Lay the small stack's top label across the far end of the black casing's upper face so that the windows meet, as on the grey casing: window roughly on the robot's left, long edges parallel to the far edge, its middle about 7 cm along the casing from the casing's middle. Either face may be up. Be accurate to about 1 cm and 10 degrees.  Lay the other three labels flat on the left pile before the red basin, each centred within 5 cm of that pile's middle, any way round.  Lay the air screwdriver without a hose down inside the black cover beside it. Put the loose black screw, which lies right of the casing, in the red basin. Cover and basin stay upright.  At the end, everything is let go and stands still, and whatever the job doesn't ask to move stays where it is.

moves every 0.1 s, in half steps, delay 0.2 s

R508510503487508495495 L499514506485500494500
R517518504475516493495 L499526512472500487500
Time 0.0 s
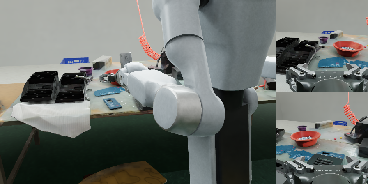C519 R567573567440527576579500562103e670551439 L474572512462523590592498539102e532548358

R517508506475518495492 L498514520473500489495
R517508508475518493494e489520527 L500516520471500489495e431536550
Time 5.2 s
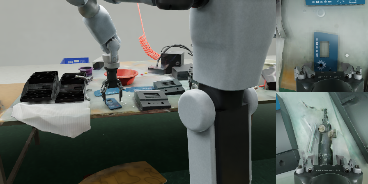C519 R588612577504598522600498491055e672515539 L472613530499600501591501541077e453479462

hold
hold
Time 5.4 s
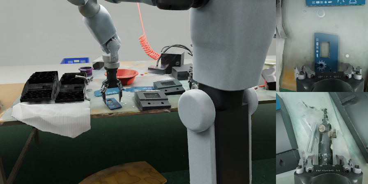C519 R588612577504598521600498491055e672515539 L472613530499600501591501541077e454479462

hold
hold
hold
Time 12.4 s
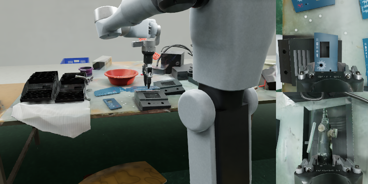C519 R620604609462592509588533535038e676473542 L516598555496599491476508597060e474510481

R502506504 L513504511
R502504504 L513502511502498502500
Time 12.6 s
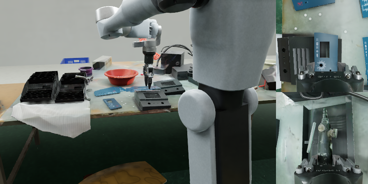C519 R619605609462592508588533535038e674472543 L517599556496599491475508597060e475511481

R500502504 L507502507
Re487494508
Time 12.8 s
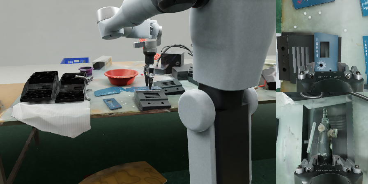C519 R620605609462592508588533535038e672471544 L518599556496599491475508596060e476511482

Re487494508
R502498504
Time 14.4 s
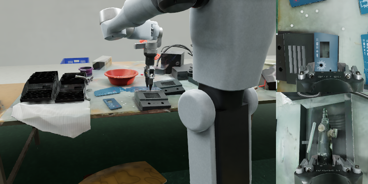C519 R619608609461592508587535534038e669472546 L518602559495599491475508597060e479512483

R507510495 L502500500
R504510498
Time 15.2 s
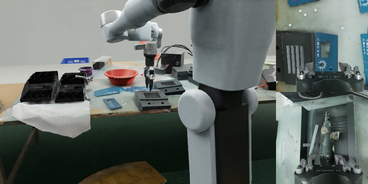C519 R618609611459591508587536535048e664471549 L518603559496599491476508597069e480514483

R505506493
R511486495 L498492500
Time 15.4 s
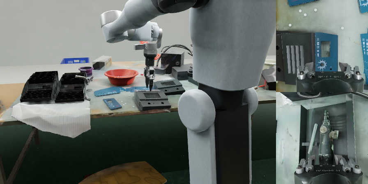C519 R618610610460591508587535534048e665471549 L519603559496599491476508597069e480514483

R516470496 L498486500
R514466500 L500482500
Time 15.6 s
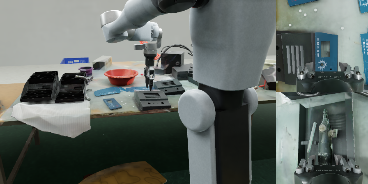C519 R619610609460592507587535534048e665471548 L518602559496599491476508597069e480514483

R508472499 L498486500
R506476499e492472497 L496490500
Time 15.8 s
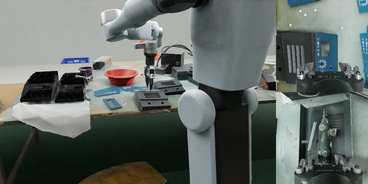C519 R621607609461592507587535534048e667469547 L519601559496599491476508597069e479513484

R504478502e486472502 L496492500
R504482500 L496492498
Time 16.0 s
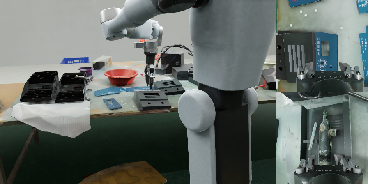C519 R622604609460591508587535534048e667467546 L519600559495599491476508597069e479512484

R500484500 L496492498
R500484498 L496492500
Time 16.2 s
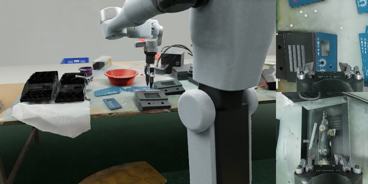C519 R622602609461592508587535534048e666464546 L519599559495599491476508597069e479511484

R504484500 L496492500
R504486500e494484499 L496494498
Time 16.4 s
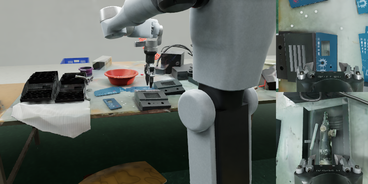C519 R622601609461592508587535534048e667463546 L519599559495599491476508597069e479510484

R502492500e492488501 L496496498
hold
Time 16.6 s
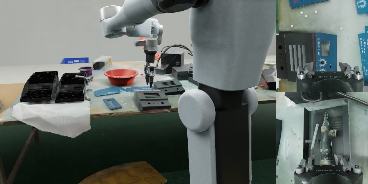C519 R623599609461592508587535534048e667462545 L519598559495599491476508597069e478510484

hold
hold
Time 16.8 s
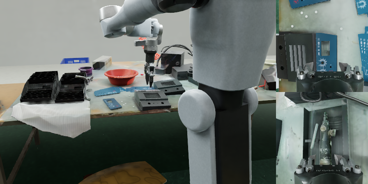C519 R623599609461592508587535534048e666461545 L519598559495599491476508597069e478510484

hold
hold
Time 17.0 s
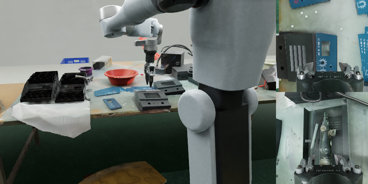C519 R623599609461592508587535534048e666461545 L519598559495599491476508597069e478509484

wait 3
R479500478502498496500 L482500488502514502500
R461500456505496493500 L463500478504530504500
R465498462 L472500485504522504500
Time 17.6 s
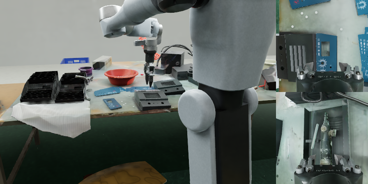C519 R623599608461592508588534534048e666461545 L518598558495599491478508597069e477509483

R467498458500496496494 L482498488502520502500
R462500454503496492494 L476498485504528504500
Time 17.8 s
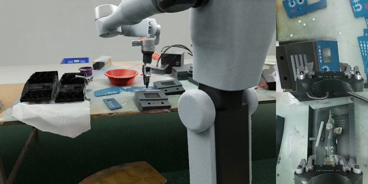C519 R619599604463592509588532536049e667458544 L514598556493599493487506599069e474509481

R454498451504494496495e511488489 L466498484504522504500e474516469
R458500447501494494494e515494488 L472498483504524504500e478522468
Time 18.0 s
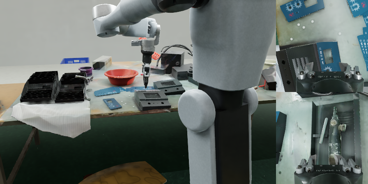C519 R616599601465593510588529537046e667457543 L512597555492600494496506600069e472509479

R453498445503494494495 L480500480504528502500
R450496451504494498500 L478500480502524502500
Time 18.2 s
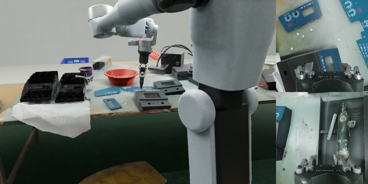C519 R612599596468594510588526539042e667455542 L508597553490599497504504600069e468509475

R454498449504494496500 L476500483504524504505
R454498447503494494500 L472500481504528504505
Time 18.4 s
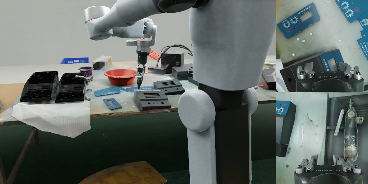C519 R608599591469595511588524541039e667454542 L505597551489599499514503599069e466510472

R454496449501494494500e496498500 L472500483504524504500
R456496451503494494493e496502502 L472500485504524504500
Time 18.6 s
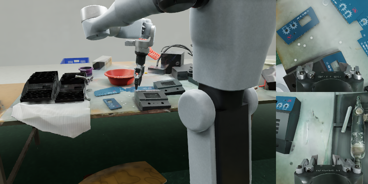C519 R604599586471595512588521543039e666453542 L503597549488599501523502597071e463510469

R451498445504494496493 L472500481504528504500
R456502447501494494495 L474500483504524504500
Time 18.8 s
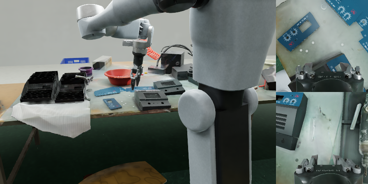C519 R599598582474596513588518545038e665452542 L500597547487599503531501595073e460509466

R458502449503494494494 L474502483504524504500
R453500445503492494495 L472504483504528504500
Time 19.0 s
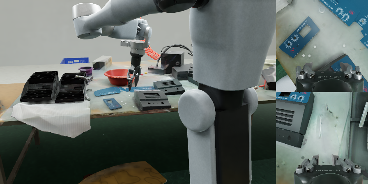C519 R595598577475596514587516546033e664452543 L496597544486599506540500592073e458508462

R457500445501492494500 L472506483502524504500
R458502449503494494500e470508518 L476506483502524504500
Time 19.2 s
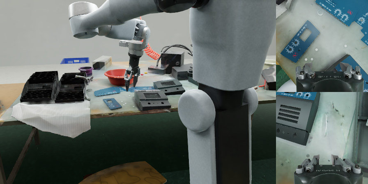C519 R591598572477596515587513548030e660451545 L493598543485599509548499587073e455507459

R455504445503494494500e466514520 L474508483504528504500
R457504445502494496500 L472508483504524502500
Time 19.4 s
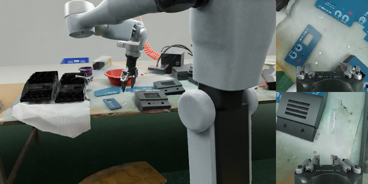C519 R586598567479597516586510550028e656451546 L490598541485598511556500583073e453506455

R458508449501494494495 L474512481504524502500
R455514445503494492495 L472514481504528504500
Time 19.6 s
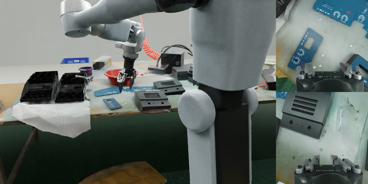C519 R582598562481597517585508551028e653452548 L487599539485598514564499577073e451506451

R458512451504494496500e456528523 L473514479502524504500
R462516450502494496500e466536522 L478514480502522502500
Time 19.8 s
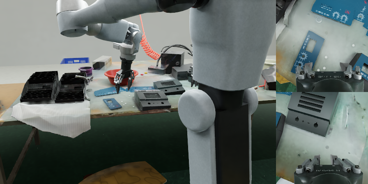C519 R578599558483597518585505552025e647453550 L484600537485597517571498571073e449505447

R463518456 L478516482502522502500
R465516458500496496500 L478516482502520504500
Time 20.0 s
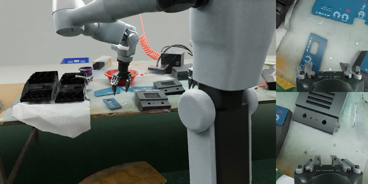C519 R574600553485597519584502554023e642455553 L481601535486597519577499564073e448504443

R476512469 L486512485502516502500
R479510474502496498500e485532512 L490512487500514500500
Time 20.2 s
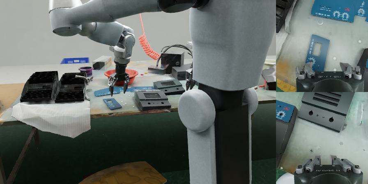C519 R570602549486597519584501555023e638458555 L478603533486597522582499558073e446503440

R484510480e495536511 L489512489500514502500
R484508480 L489510489500512502500
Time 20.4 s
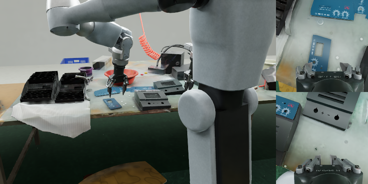C519 R568603546487597520583500556023e634460556 L477604532487596523585499553073e446503437

R488506487500500498500 L491508489500508500500e495480493
R490506487 L493508493502508500500e493476495
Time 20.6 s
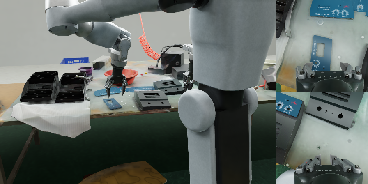C519 R566604544487597520583499556023e634463557 L475605531487596524587500549073e445502436

R489506489502498498500e501526506 L489504495502508502500
R491506491e505530505 L491506493500508502500
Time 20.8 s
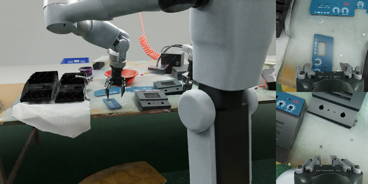C519 R565604543488597520583499556023e632464557 L475606530488596525589499546073e445501435

R489506489 L493504495500508500500
R494502497 L496502498
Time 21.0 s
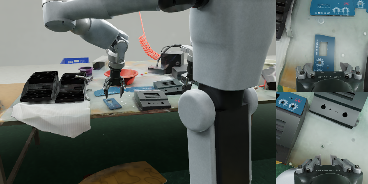C519 R565605541489597520582498557023e632466558 L473606529488596525590500544073e444499434

Le498488502
Le498488504
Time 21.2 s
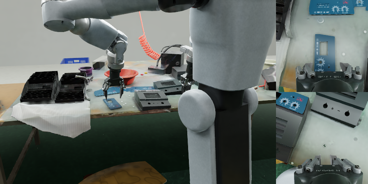C519 R564605541488597520582498557023e632468558 L473606529489596526591500542073e444499433

hold
L504502502
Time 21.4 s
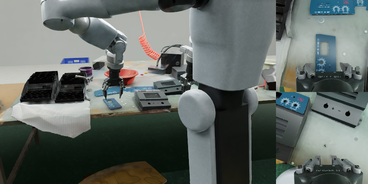C519 R564605540488597520582498557023e631468558 L472606528488596526591500542073e444498433

L502500504
L502500502
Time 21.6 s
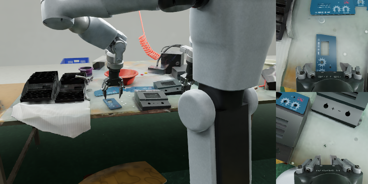C519 R564605540488597520582498557023e631468558 L472606528488596526591500542073e444498433

hold
hold
